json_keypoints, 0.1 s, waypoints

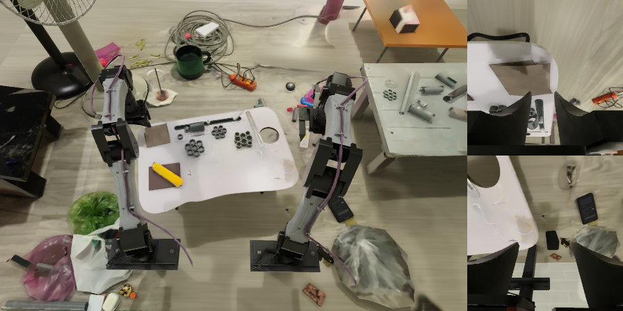R 374 -337 137, 24 -1 -97, -5 -100 0, 85. L 491 298 53, -2 0 -100, 98 21 -2, 36. Camera -141 -40 915, 49 -1 -87, 1 -100 2
{"right": {"points": [345.6, -335.8, 254.0, 376.6, -284.4, 137.6, 371.9, -389.1, 137.3]}, "left": {"points": [492.7, 298.2, 172.9, 518.1, 303.7, 52.5, 463.6, 291.8, 53.4]}}

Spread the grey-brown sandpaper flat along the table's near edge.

{"right": {"points": [345.6, -335.6, 253.3, 376.4, -284.2, 136.8, 371.8, -389.0, 136.7]}, "left": {"points": [496.8, 299.3, 134.3, 522.5, 304.9, 14.0, 468.2, 292.8, 14.7]}}
